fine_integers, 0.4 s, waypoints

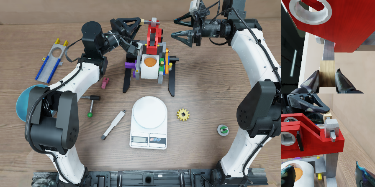R 501 -103 270, 23 94 -25, 97 -24 1, 60. L 530 31 271, 61 -79 0, 0 0 -100, 16. Camera 65 26 792, 35 0 -94, -3 -100 -1
50055,-10264,26984,-15905,-12539,-12352,6005,52958,3137,27082,-6353,18431,-18420,1568

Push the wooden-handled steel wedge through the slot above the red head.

50056,-10264,26980,-15903,-12543,-12359,6064,52961,2589,27008,-6358,18399,-18406,0
